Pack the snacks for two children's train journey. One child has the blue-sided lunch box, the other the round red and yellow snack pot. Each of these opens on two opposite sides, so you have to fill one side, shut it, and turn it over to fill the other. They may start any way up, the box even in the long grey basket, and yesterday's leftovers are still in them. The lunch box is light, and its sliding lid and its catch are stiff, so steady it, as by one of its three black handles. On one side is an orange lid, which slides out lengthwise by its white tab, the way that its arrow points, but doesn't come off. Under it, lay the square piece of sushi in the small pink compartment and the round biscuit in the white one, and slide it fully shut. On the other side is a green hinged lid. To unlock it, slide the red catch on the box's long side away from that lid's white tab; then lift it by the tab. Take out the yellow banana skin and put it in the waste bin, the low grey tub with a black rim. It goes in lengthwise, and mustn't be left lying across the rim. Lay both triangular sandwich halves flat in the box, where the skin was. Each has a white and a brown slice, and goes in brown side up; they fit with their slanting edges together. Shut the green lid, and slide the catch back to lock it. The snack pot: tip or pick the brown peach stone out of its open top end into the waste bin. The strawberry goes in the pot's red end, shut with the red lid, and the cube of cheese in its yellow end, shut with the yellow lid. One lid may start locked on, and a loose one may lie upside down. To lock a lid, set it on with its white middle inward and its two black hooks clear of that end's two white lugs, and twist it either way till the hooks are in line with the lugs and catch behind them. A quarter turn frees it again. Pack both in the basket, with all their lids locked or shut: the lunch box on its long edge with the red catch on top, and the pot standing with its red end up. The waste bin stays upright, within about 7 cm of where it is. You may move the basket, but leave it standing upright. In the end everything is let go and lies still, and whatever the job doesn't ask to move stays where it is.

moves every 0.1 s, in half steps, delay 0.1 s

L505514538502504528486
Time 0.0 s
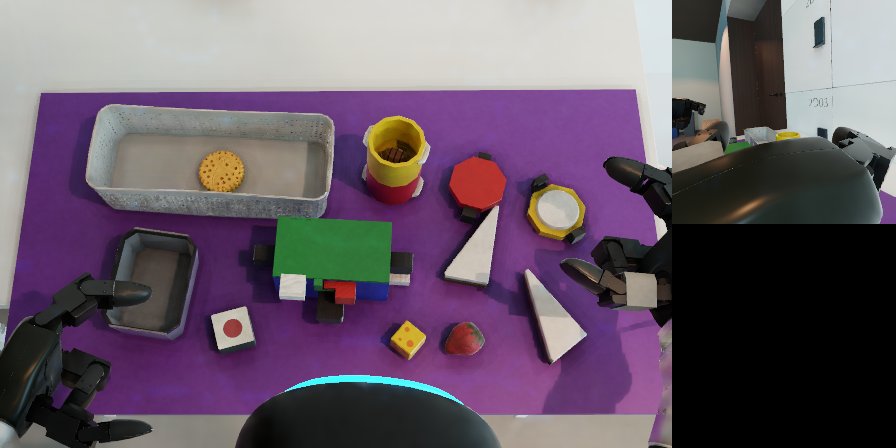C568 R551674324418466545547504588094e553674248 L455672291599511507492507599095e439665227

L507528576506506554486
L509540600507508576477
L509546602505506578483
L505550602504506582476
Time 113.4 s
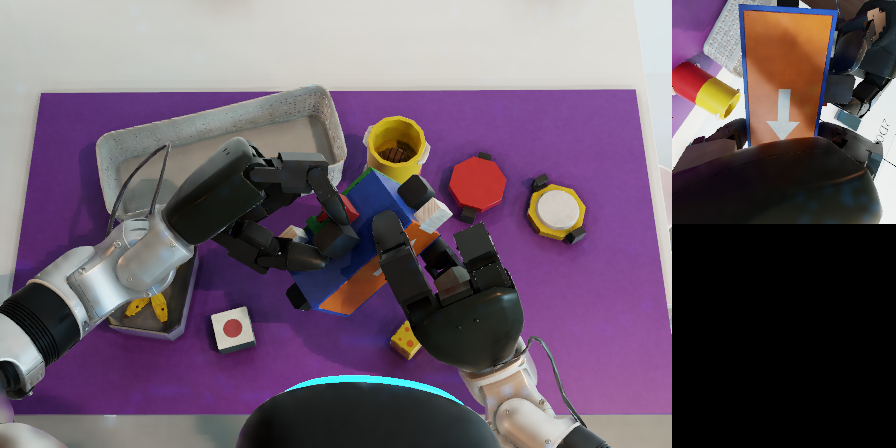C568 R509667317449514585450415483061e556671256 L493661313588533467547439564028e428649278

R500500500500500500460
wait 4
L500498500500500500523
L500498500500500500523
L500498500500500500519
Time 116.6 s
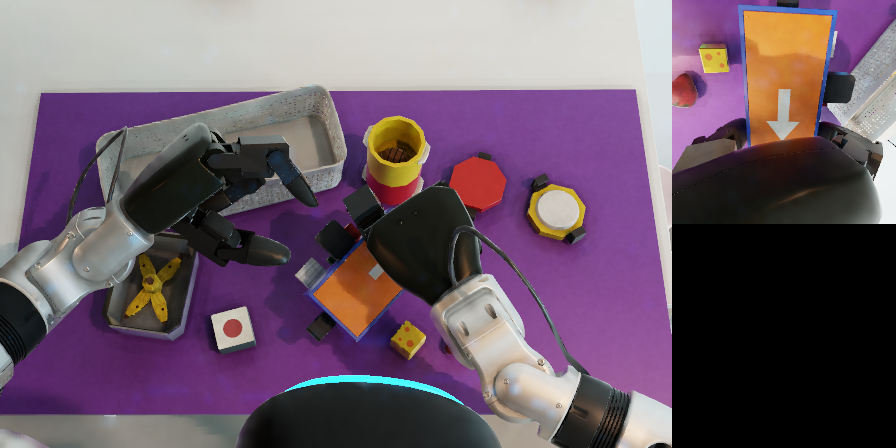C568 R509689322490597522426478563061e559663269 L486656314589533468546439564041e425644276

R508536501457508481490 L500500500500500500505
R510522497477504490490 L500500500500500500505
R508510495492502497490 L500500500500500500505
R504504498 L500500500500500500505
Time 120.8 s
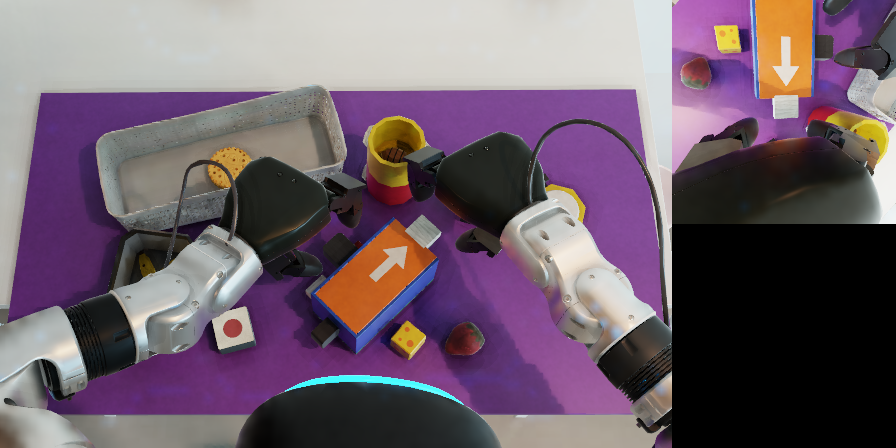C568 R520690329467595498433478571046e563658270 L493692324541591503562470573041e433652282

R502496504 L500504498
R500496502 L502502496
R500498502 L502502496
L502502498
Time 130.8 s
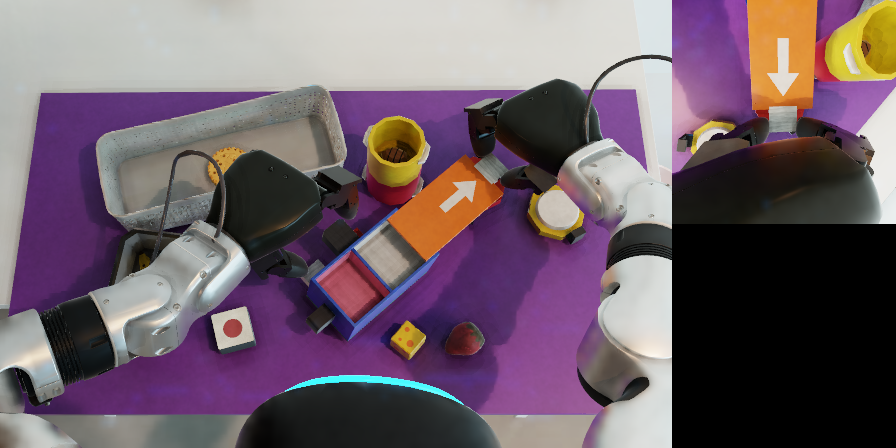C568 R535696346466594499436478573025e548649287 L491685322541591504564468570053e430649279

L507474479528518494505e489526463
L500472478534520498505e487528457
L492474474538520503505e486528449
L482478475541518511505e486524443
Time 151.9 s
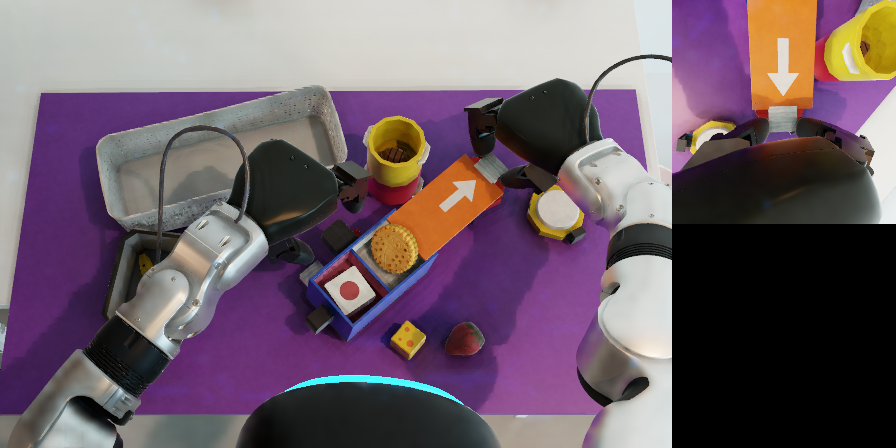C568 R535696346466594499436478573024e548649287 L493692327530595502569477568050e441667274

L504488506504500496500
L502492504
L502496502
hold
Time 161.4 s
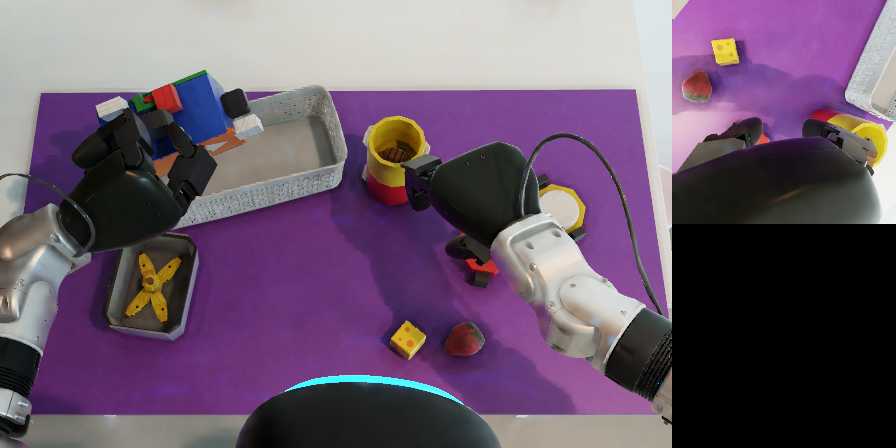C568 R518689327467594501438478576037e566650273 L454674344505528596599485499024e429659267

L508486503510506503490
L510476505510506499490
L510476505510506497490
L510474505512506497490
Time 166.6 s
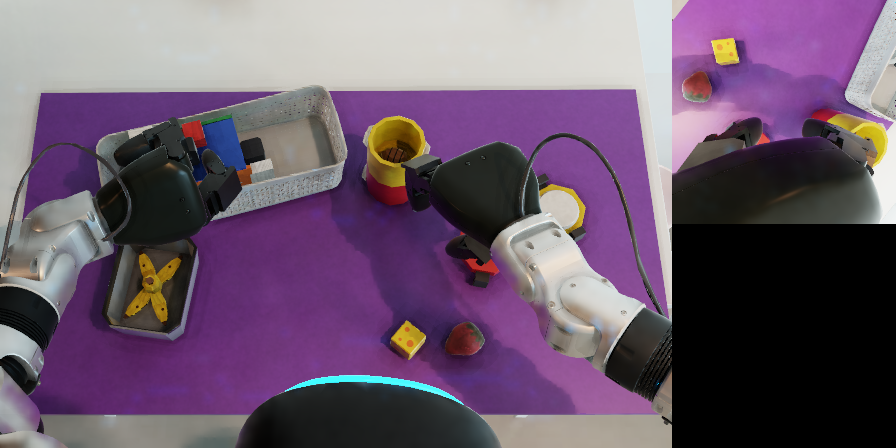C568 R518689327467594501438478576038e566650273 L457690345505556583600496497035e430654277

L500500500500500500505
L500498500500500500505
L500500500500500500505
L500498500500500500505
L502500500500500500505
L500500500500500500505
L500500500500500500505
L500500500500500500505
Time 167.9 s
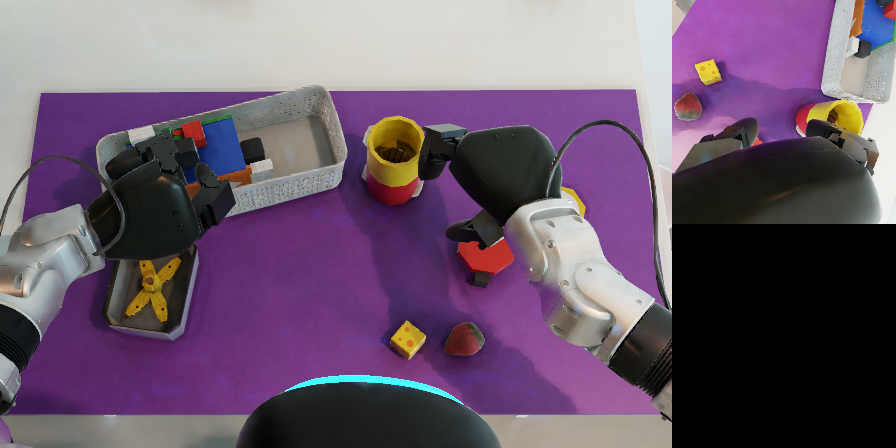C568 R518680332442581503467472590049e565652273 L456687338504557582600497497035e426651272

R506490558480556566517 L506482494504500498505
R508526552478558564522 L504492502502498498505
R511546543478558564517 L500496500502498498505
R510564533478556562522 L498498500502500498505
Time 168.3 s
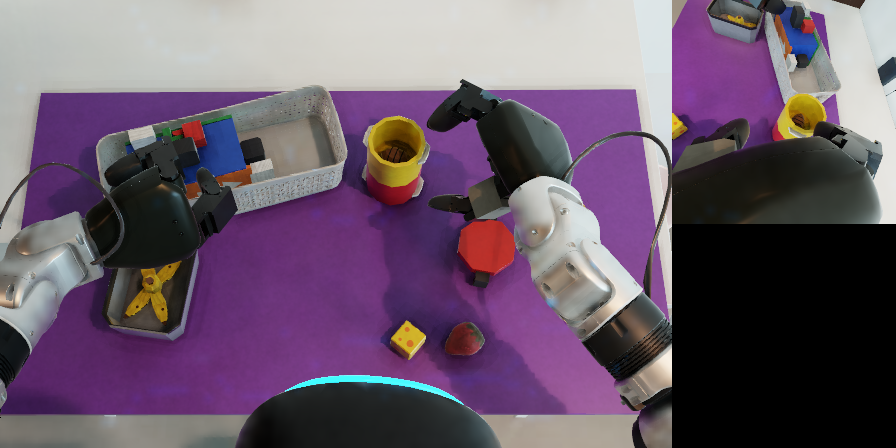C568 R519683340419555519509480598065e558659273 L457685337505556582600496496035e424650270

R508568532480556562518 L496498500502500500505
R505544520489536539514 L498498502500500500505
R503520508495516518510 L498500500500500500505
R500502500500502504507 L498500500500500500505
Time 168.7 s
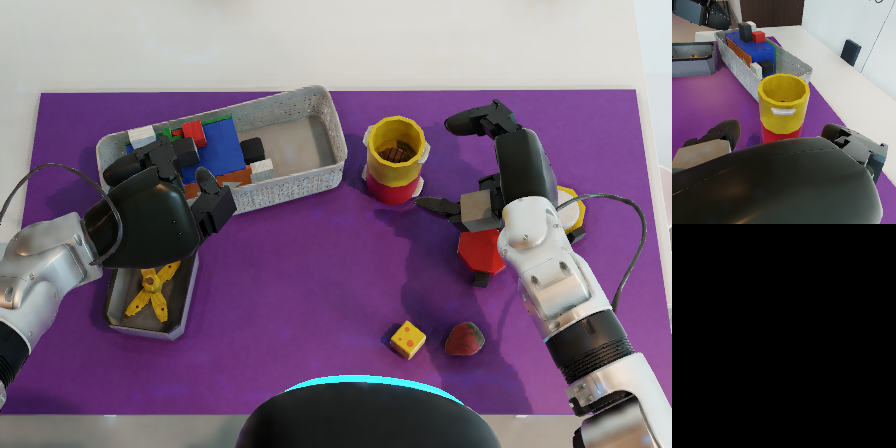C568 R521691345414535536536494593077e551666272 L457685337506556583600496496035e424650270

R492502497500498502506 L498500500500500500505
R492502497500498500505 L500502500500500500505
R492504497 L500502500500500500505
R492504497 L500502500500500500505
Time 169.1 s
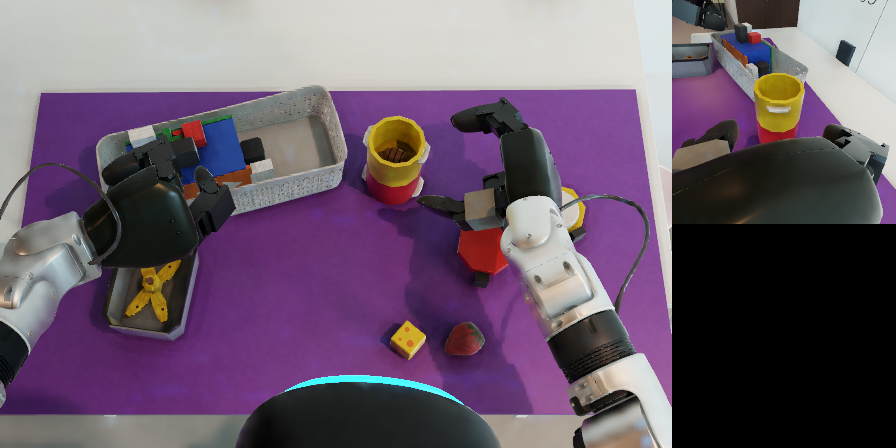C568 R521691345414535537537494593078e551666272 L457684338505556583600496496035e424650270

R492502497 L502500498500500500505
R494502498 L502500498500500500505
L502500500500500500505
L500498502500500500505
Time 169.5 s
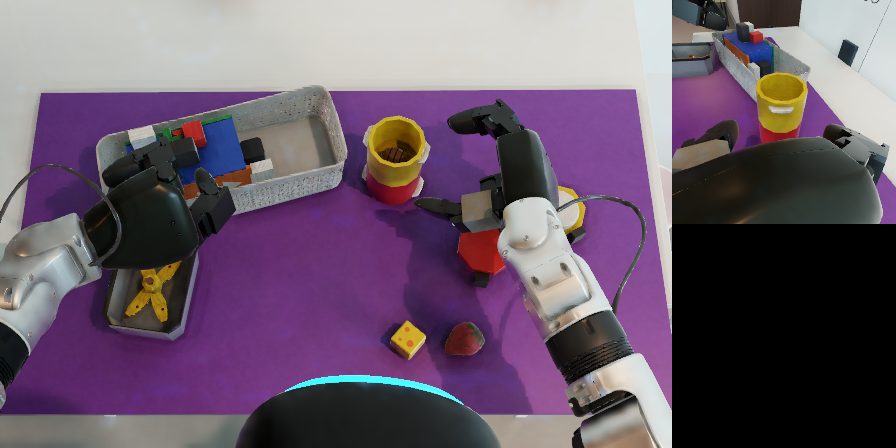C568 R520691344413535536536494593079e551666272 L457685337506556583600496496035e424650270

L500498502500500500505
L500500500500500500505
L500500500500500500505
L500500500500500500505
R478508508 L519460485494510496512
R457516517 L536420469487520493512
R447522522 L555392454483528489518
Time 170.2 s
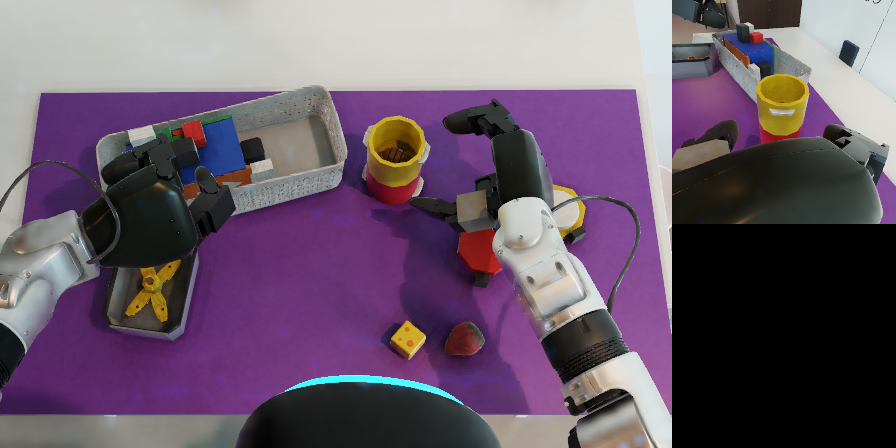C568 R515692345412533535536495593079e549666273 L458679336509557581600496492039e423646270

R455524521 L567392447481532487515
R473520514 L574414439479532487520
R485514509 L579432432479530487516
R496506504 L589464422479530487520
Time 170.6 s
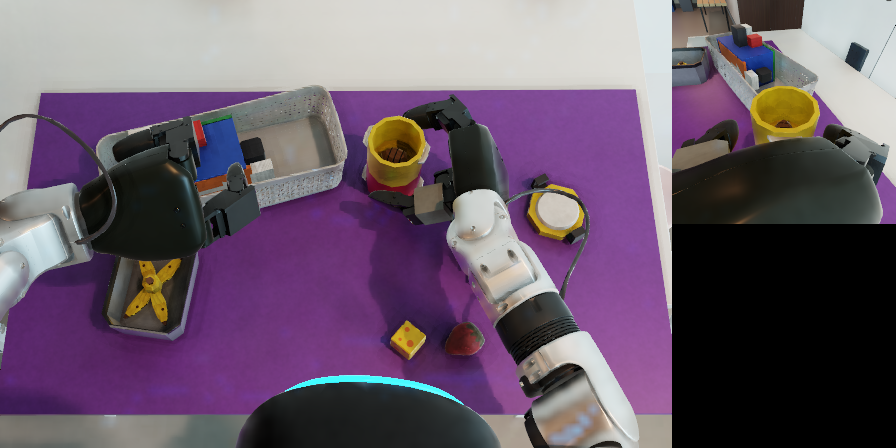C568 R509695348413534536536495593079e542666277 L470662327527564572596488475052e420637269

R496502502 L596484415479530487517
R498500502502498500460 L596512415479530487520
R498500502502498500460 L596528417481530487516
R498498500500498500460 L589556420479530489520
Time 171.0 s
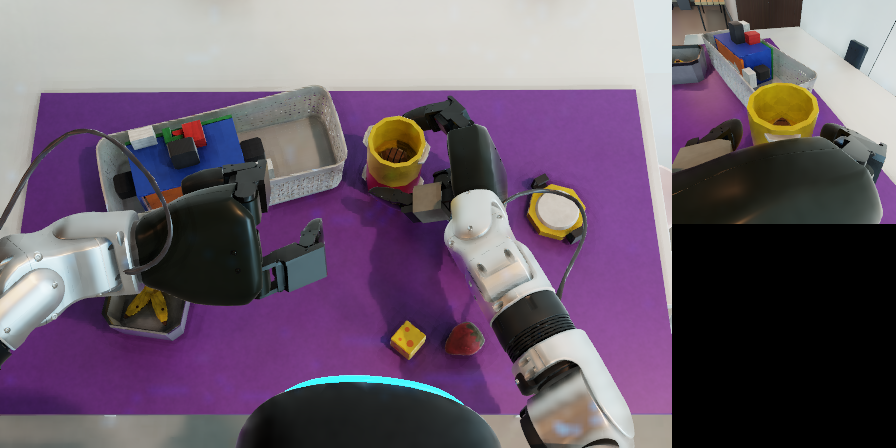C568 R509696349413534536537495593057e542665277 L487662313544569558589477460066e422639270

R498498500500498498460 L583574424481530491517
R498474500500498498460 L551558452488518497513
R500450502502500498460 L520532477494508500509
R500432500502500500460 L500512494498500502507
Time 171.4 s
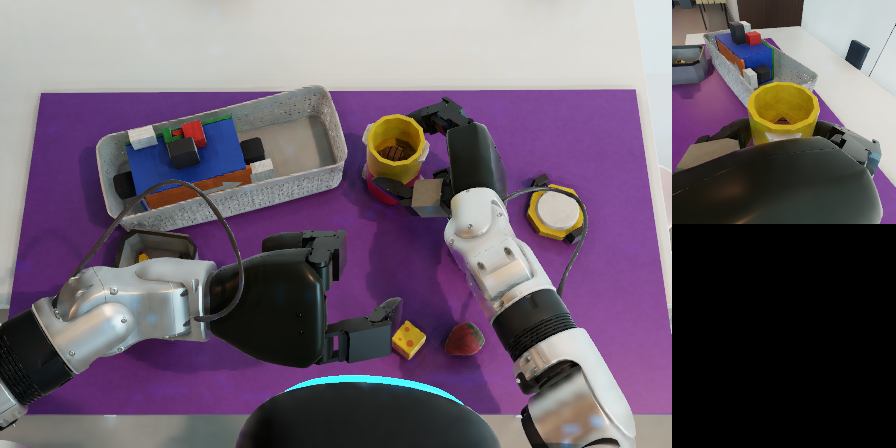C568 R509694348413535535536495593054e542665277 L497669304554570547582470451076e425647273

R500426500 L500508494496500500506
R502428500498500504490 L502506494498502500505
R500430498496500506490 L502506494498502500505
R498452470479486519490 L502504496
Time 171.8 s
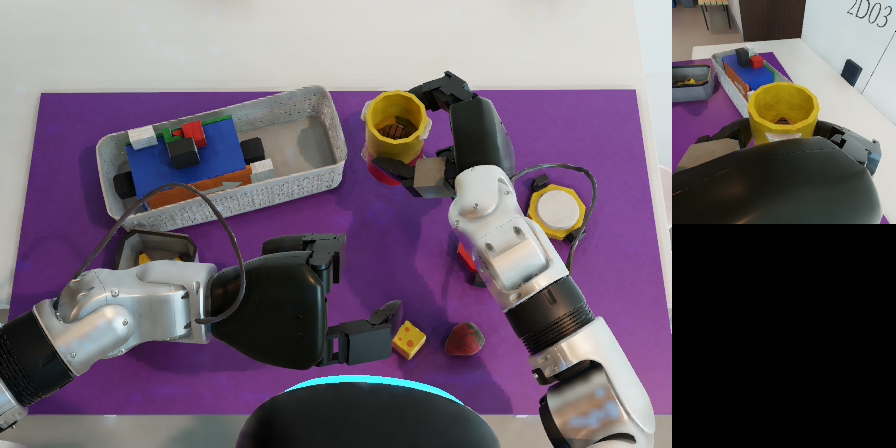C568 R509682348413535535535494594054e546663278 L497670304553571547582471451078e425647273

R494472444462470535490
R491482426453460545490
R484484419449456550490
R484484419449456550490
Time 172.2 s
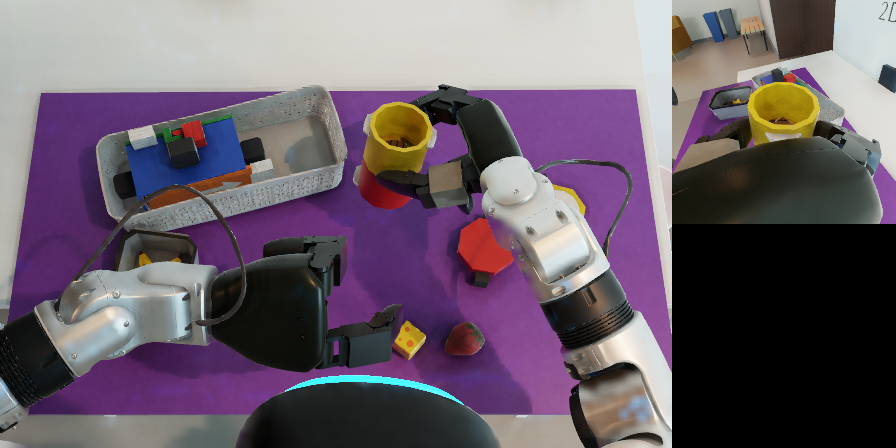C568 R507678339404524513517519597054e551661278 L497671303553571546582471451079e425647273

R486484421447458550490e518496493
R488484421447458550490e512498493
R491484422447460550490
R493484422449458550490
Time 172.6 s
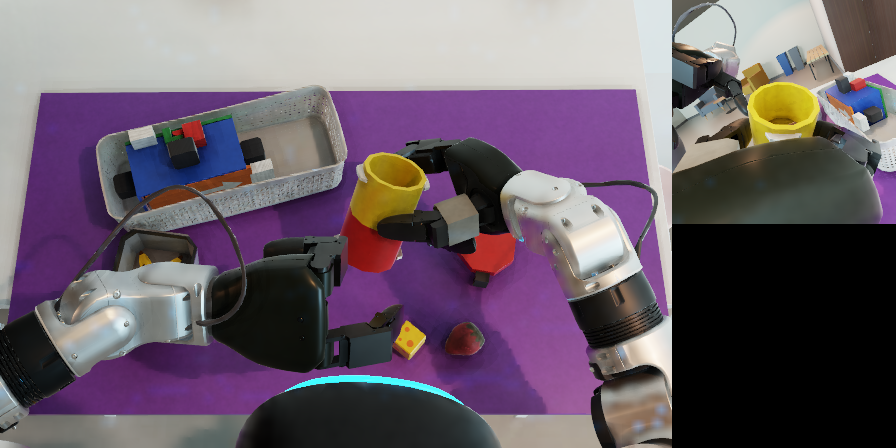C568 R504675324402492480479549584054e554659277 L497671303553571546582470451079e425647273

R491488422447458548490
R497492450464474533490
R500492478483490517490
R504492496495498508490
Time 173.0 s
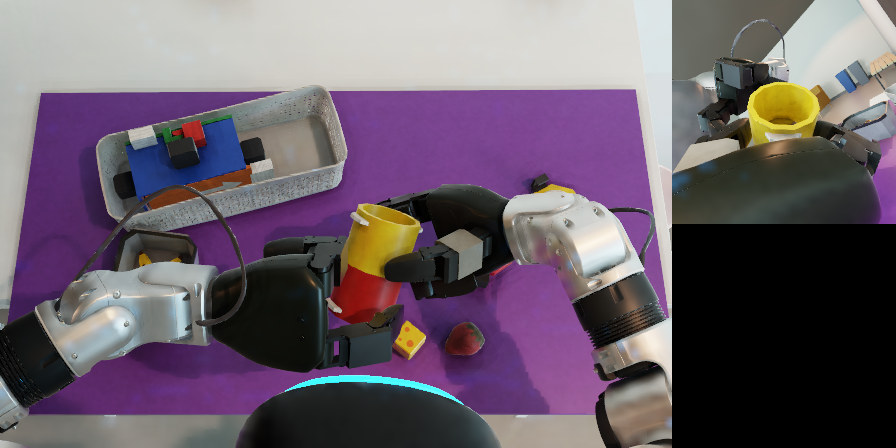C568 R503674314411469467454560566054e555659277 L497671303553571546582470451079e425647273

R504494500496500506490
R504496500
R504494502
R502494502
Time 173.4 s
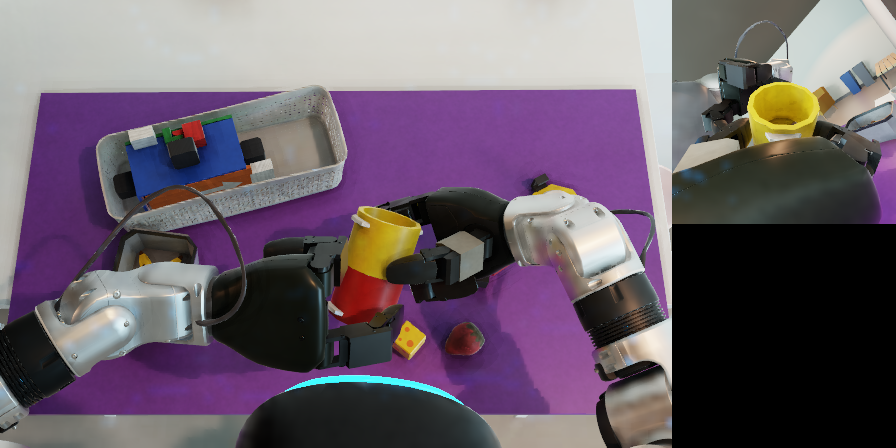C568 R503674314412467467453560565054e555659277 L497671303553571546582470451079e425647273

R502496502
hold
hold
hold
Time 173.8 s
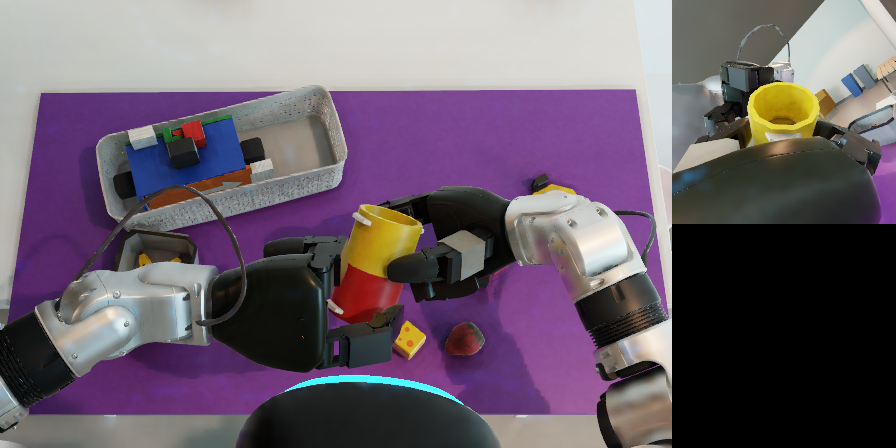C568 R503673314412466467453560565054e555659277 L497671303553571546582470451079e425648273

hold
L511514511498500498500
L522528523496498498500
L524534526494498498500
L518534525
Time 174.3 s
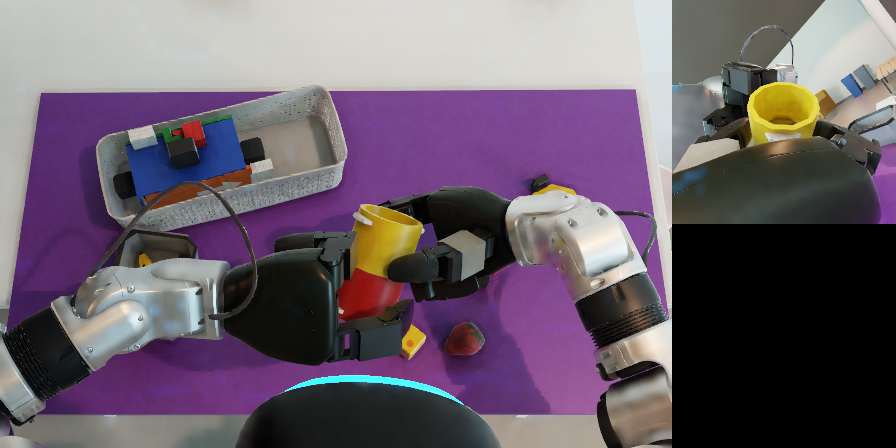C568 R503673314412466468453560565054e555659277 L500674306555571545582467452079e428651275

L511524517
L507516512
L502506504
hold
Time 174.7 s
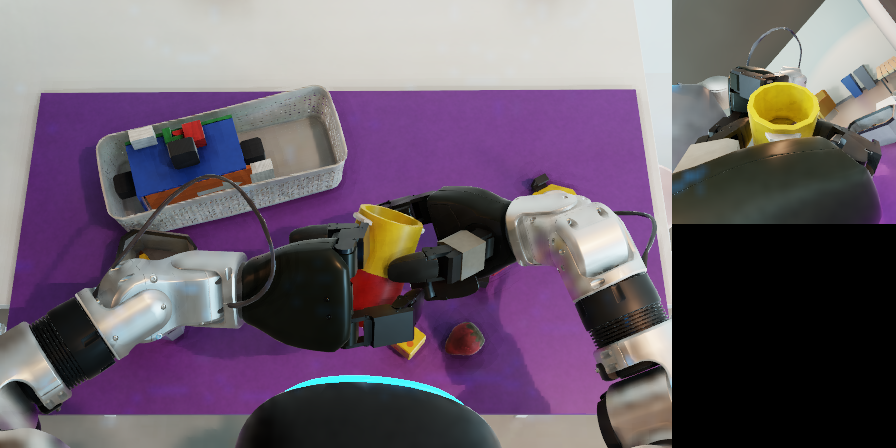C568 R503673314412466468453560565054e555659277 L502678308554571545582467453079e430653277

L502498500500502500460
L502498500500502500460
L502498500500502500460
L500498500500500500460
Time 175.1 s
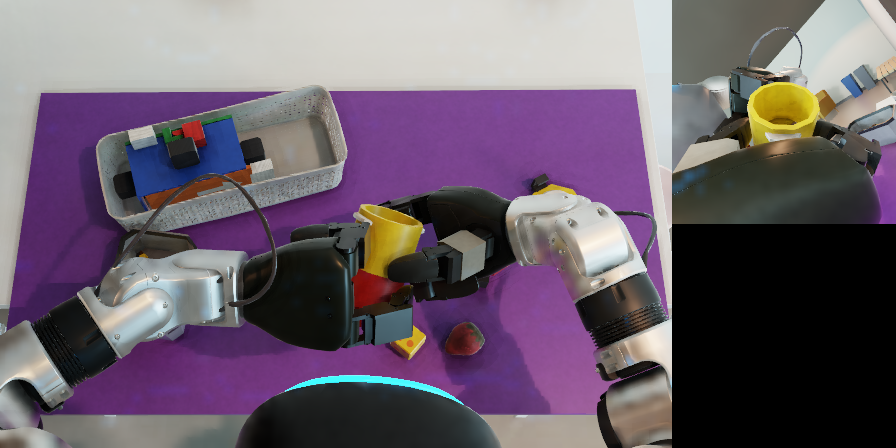C568 R503673314412466468453560565054e555659277 L502678308554572544582467453056e431653277

L500498498500500500460
L502498498500500500460
L502498498500500500460
hold
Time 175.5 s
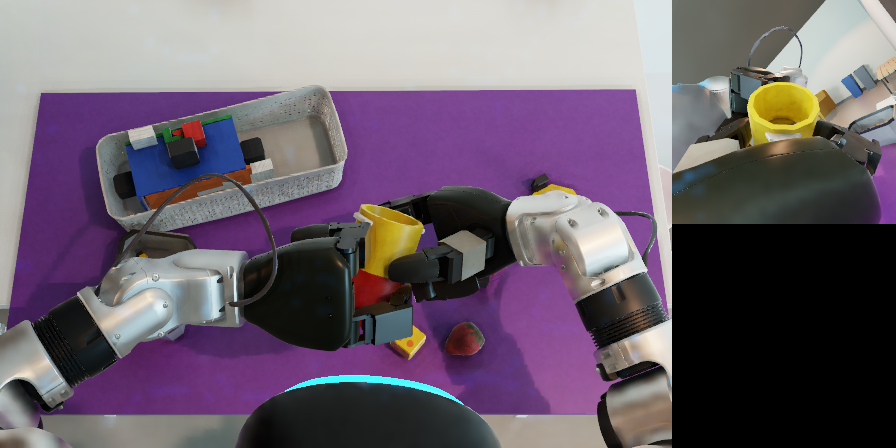C568 R503673314412465468453560565054e555659277 L502678308554572545582468453054e431653277

hold
hold
hold
R500500500502502498525
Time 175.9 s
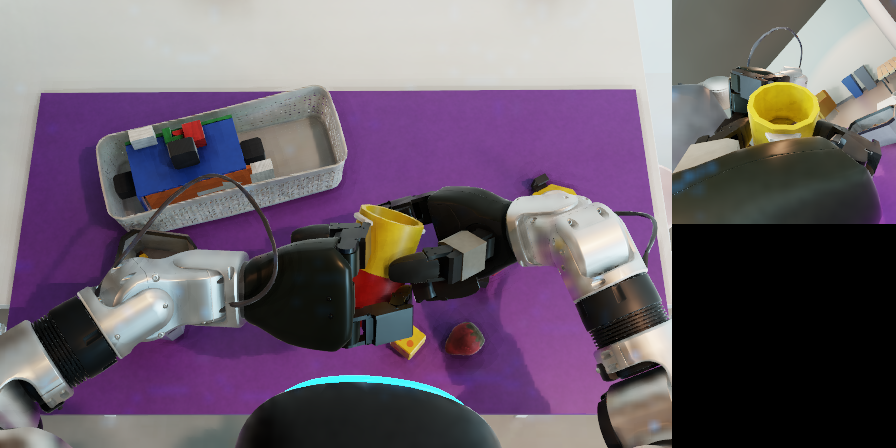C568 R503673314412465467453560565054e555659277 L502678308553572545582468453054e431653277

R500500502502502498525
R500500500500500500522
R500500500500498500514
R500500498500498500510
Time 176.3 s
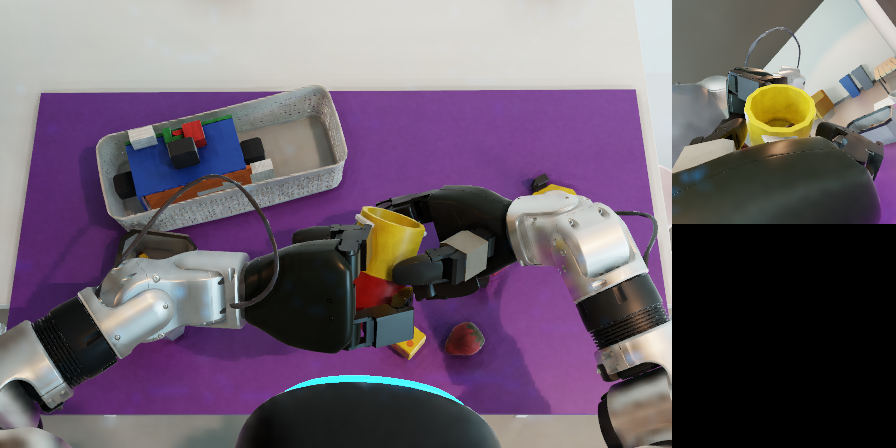C568 R503673314412466468453559565067e555659277 L502677308554572544582468453054e431653277

R498502498500500500507
R500502498500500500506
R500502500500500500505
R500500500500500500505
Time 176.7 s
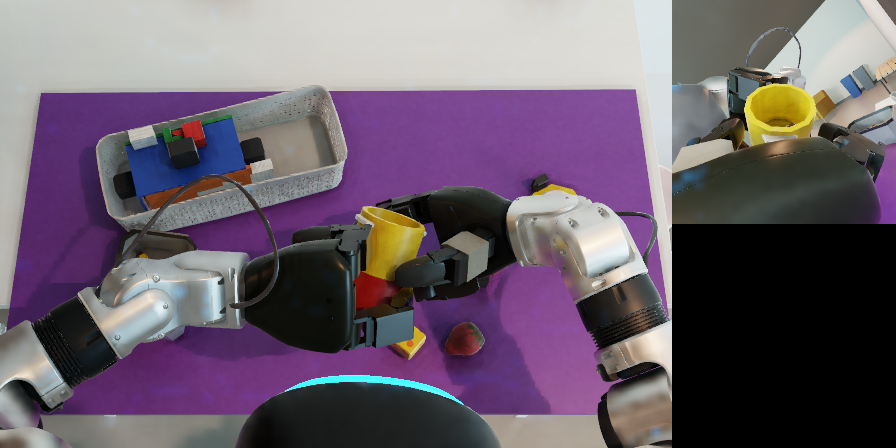C568 R503673314412466468453559565070e555659277 L502677308554572544582468453054e430653277

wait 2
R523510508
R545518517
R562526522 L455516493500476500490
R564528524 L413530484500452502490
R543520515 L384536480502434504490
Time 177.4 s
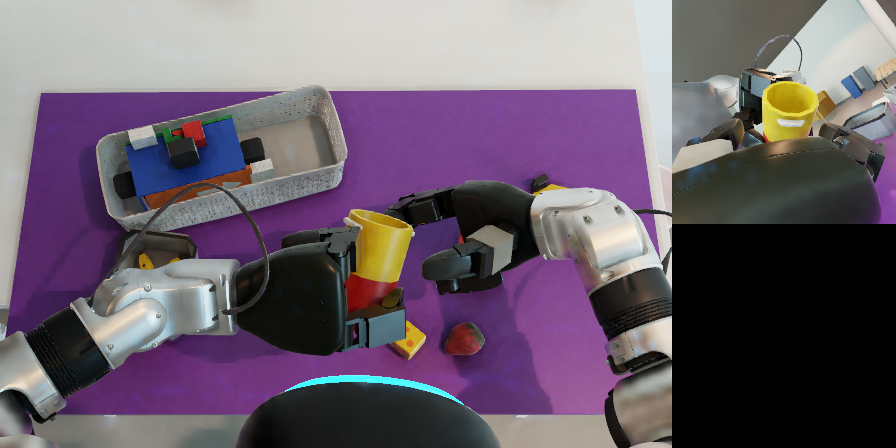C568 R511676317412465468452559565070e556657278 L494682306546574548588467466054e427653271

R523512506 L391524484508434501490
R506504500 L389522486510434501490
R504502500 L385522486510434503490
R504502500 L385524486510434503490
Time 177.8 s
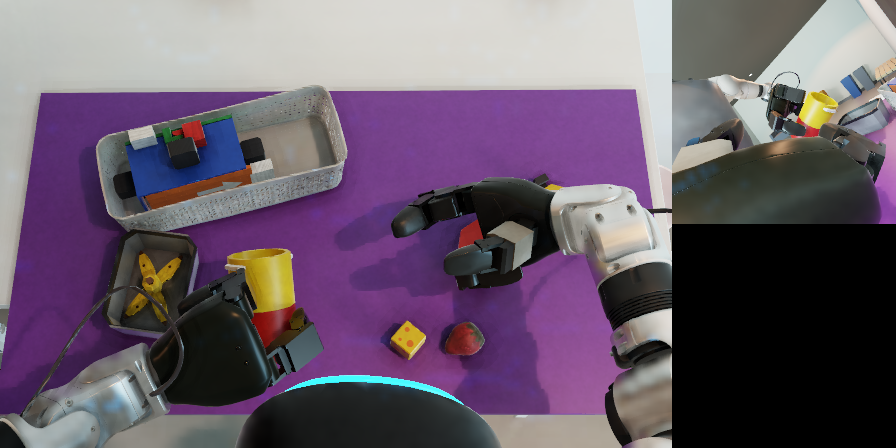C568 R514677318412465468453559565070e556656279 L473689302521576562595469506054e420648253

L383526486508434503490
L423518493506458504490
L466506496504482502490e502502478
L496500498e503504488
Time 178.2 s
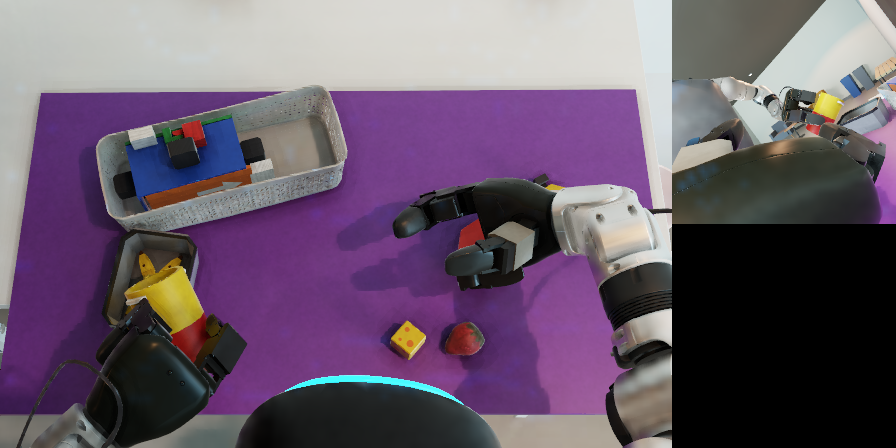C568 R514678318412466468453559565070e556656278 L459692301501573568589469533054e419646244

L501504492
L503504492
L503506490
L503506492
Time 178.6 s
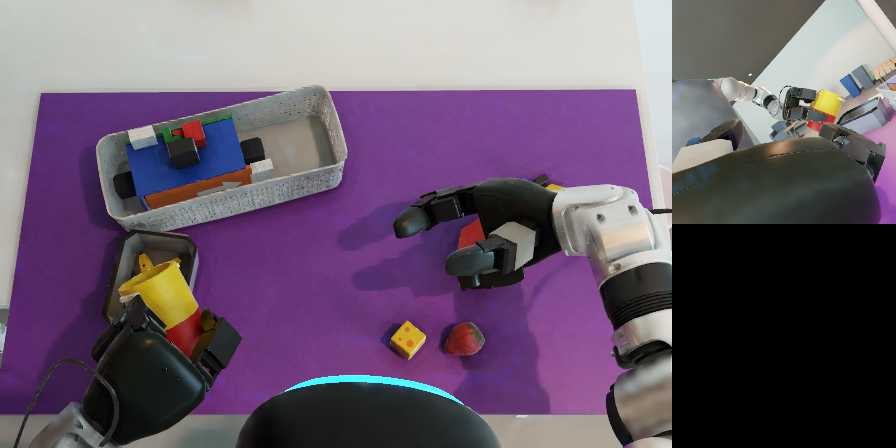C568 R514678318412466468453559565070e556656278 L458692301500573568589469533054e420647243

L501504492
L502504494
hold
hold
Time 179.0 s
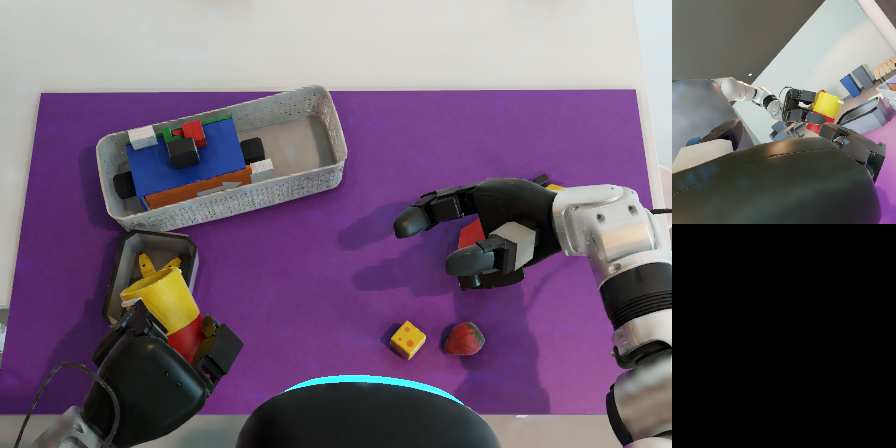C568 R514678318412466468453559565070e556656278 L458693300501574568590470532054e419647243

hold
hold
L500494502479498489490
L498488504460498479490
L496482506446496470490
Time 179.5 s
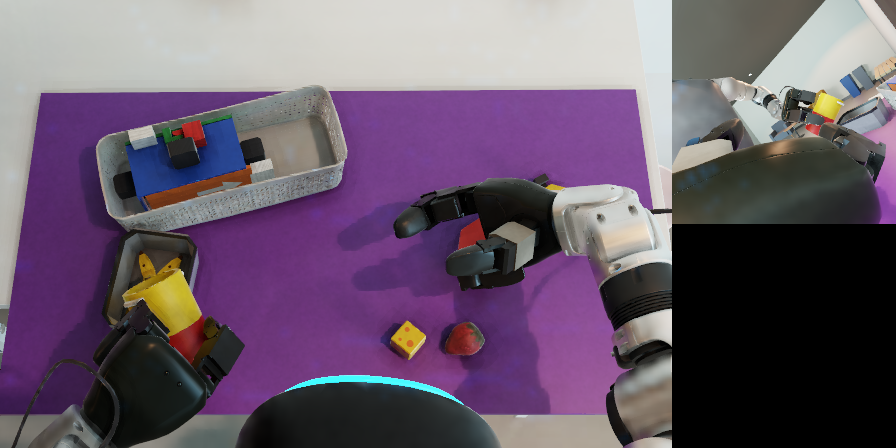C568 R514678318412466468453559565070e556656278 L458693299503578563589470533054e419645244

L501480508443494466490
L501478508441494464490
L501478510441494462490
L495478514439496464490
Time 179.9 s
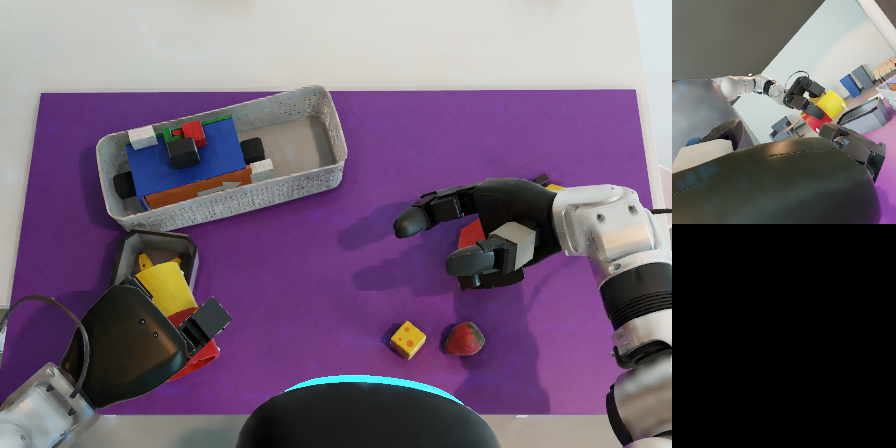C568 R514678318412466468453559565070e556656278 L458689300520593529582468547054e417636252

L491476517439496464490
L487474519440498466490
L485474519440496466490
L483476521440498466490
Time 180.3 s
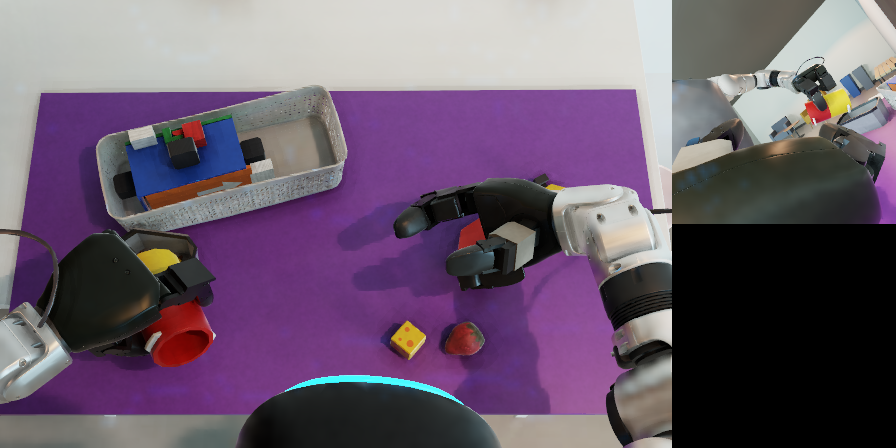C568 R514678318412466468453559565070e556656278 L458686303535594500577471556054e418636257

L480476525441496466490
L478478528441496466490
L474480532443494466490
L474482534443494466490
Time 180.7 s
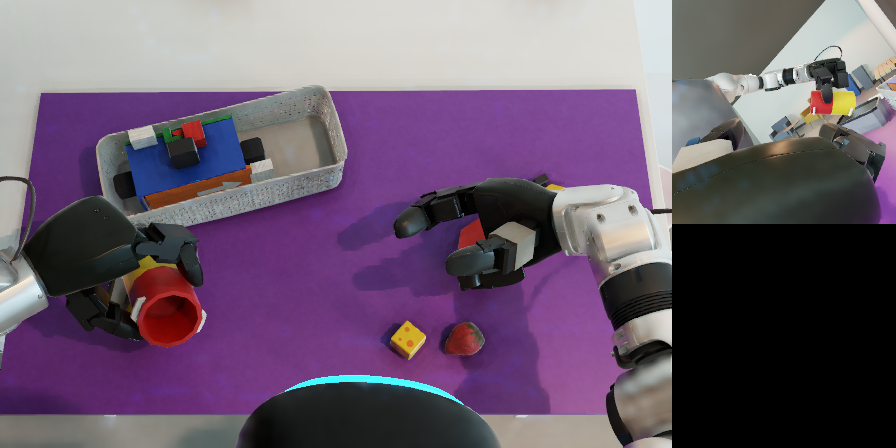C568 R514678318412466468453559565070e556656278 L456684307553577464573481566054e422645266

L470482536445494466490
L476484526466494478490
L479486517487492489490
L483488509500494498490
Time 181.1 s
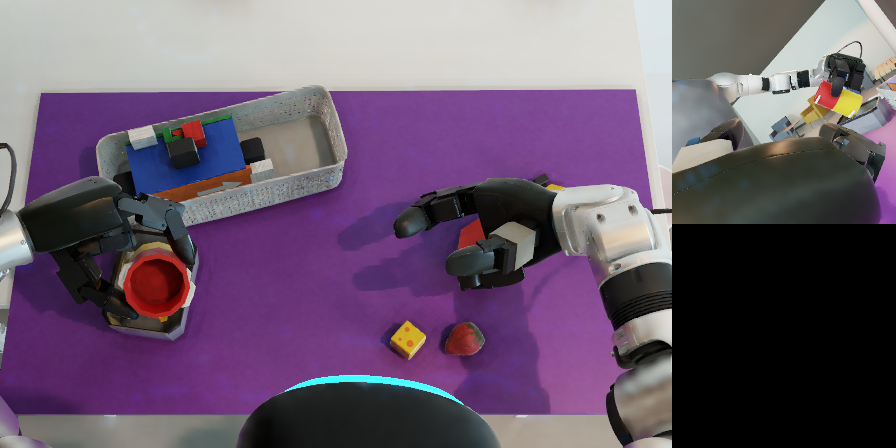C568 R514678318412466468453559565070e556656278 L453683310562557447570489570054e428652275

L493488511504494498490
L497486512506496498490
L497486512506496498490
L497492508
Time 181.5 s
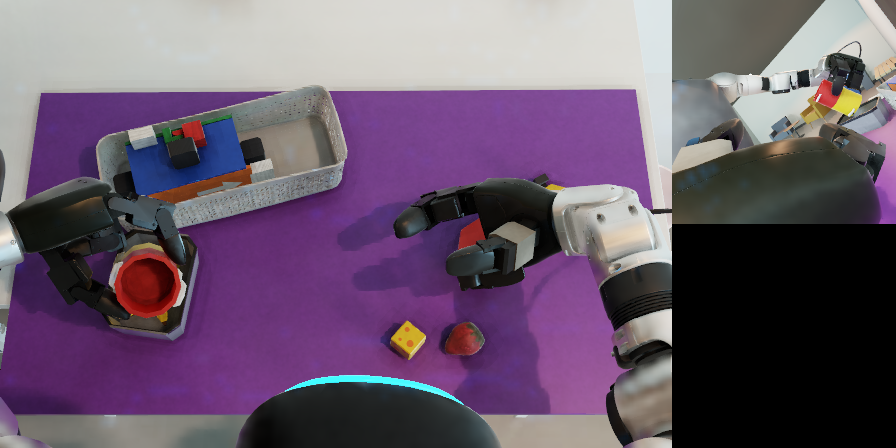C568 R514678318412466468453559565070e556656278 L453682311563558448570488571054e428651275

L496494506
L500496504
L500496502
hold
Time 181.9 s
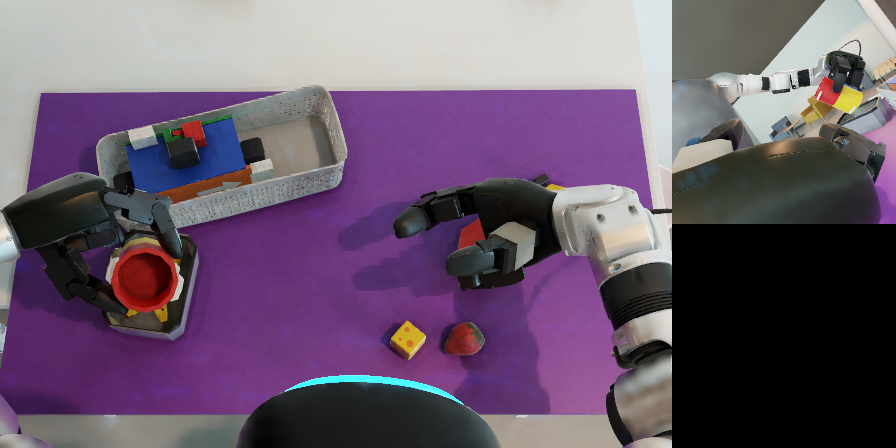C568 R514678318412466468453559565070e556656278 L452682312564557449569488572054e428651275

hold
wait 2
R522490498517500481500 L507494485525500512490
R544480495533500462500 L514488473548498525490
R558470492547500449500 L527488460557502534490
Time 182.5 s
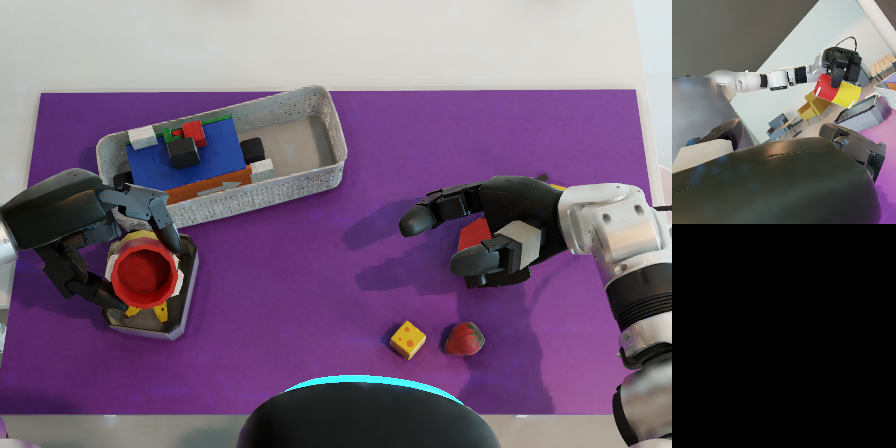C568 R519677318408478466460559570070e559654277 L451680311561568460567483573054e424646271

R552468492549498449500 L548492463556504528490
R530478496532498468500 L565490489534486506490
R510488499517498487500 L577492509511472487490
R498496502 L588494526490456465490
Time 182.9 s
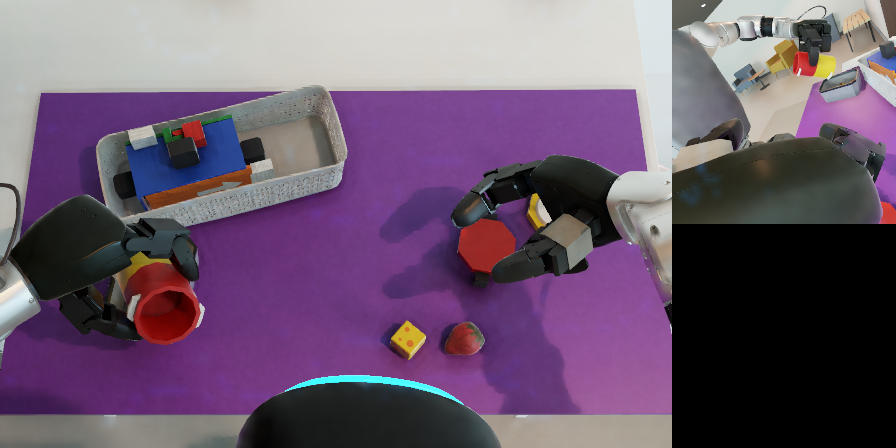C568 R525673316407504463470551580071e567650272 L461679306558579478564473572054e418637262

R502498504 L586496530477448457490
R502498504 L590500530471446452490
R502498504 L588506526467448452490
L586514524467448452490
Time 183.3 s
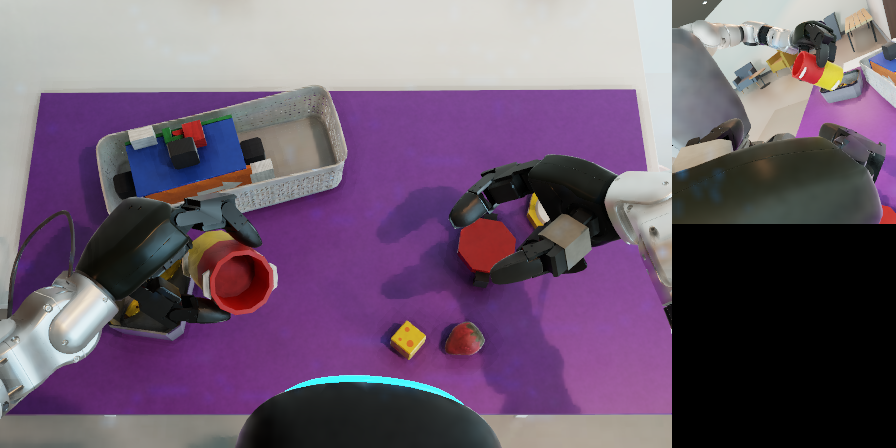C568 R525673316407505463470551581071e567650272 L474678311580559489534471589054e420643262

L582518524467450454490
L576532521467450454490
L571544519469450456490
L567558517469450454490
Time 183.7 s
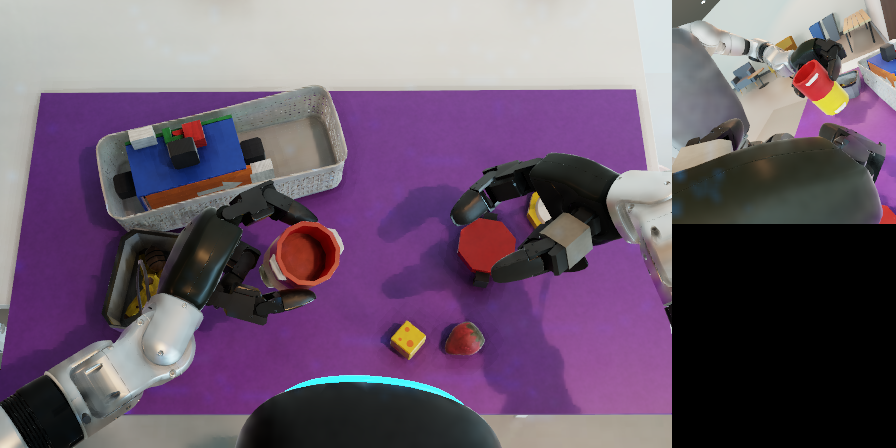C568 R525672316407505463470550581071e567650272 L491682316596527511492488599054e429660263

L563568518469450456490
L541548509480468473490
L518522501493488490490
L504504494
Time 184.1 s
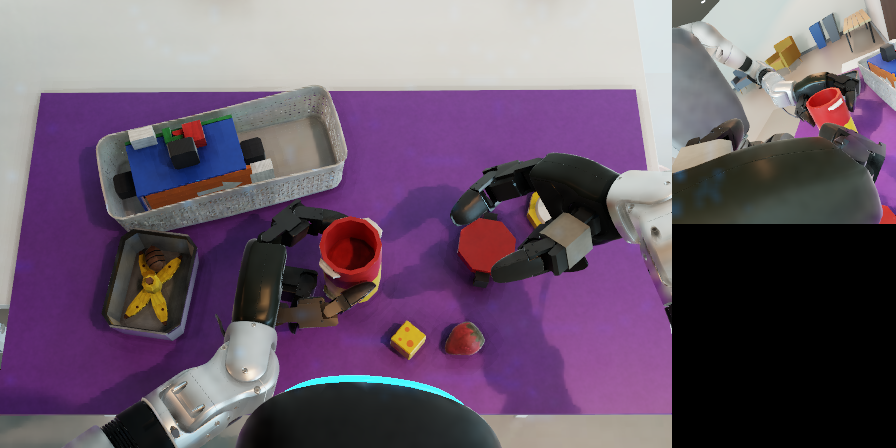C568 R525672316407505463470550581071e567650272 L497690320594512531468505595054e440671262

L511498491
L511498491
L511498491
L509498491
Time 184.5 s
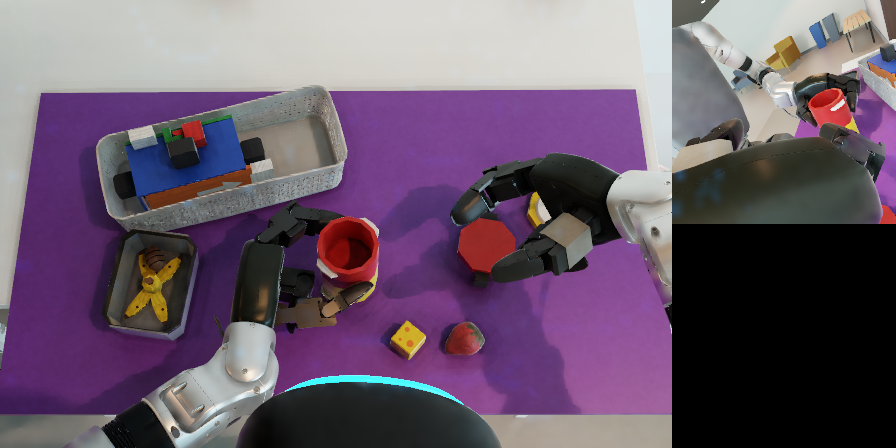C568 R525672316407505463470550581071e567650272 L498691319594512530469505595054e440671262

L508498493
L506496496
L504496498
hold
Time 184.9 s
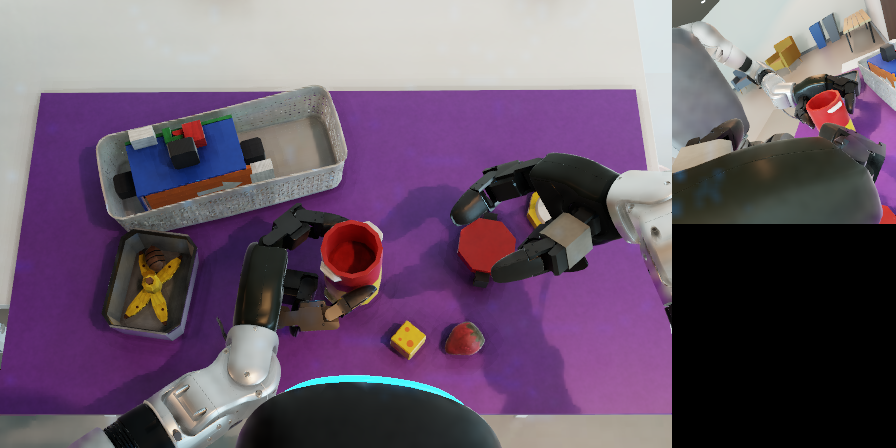C568 R525672316407505463470550581071e567650272 L499690319595512529470505595054e440672261

hold
hold
L500514502500498504490
L500528502500496506490
L496532504500496506490
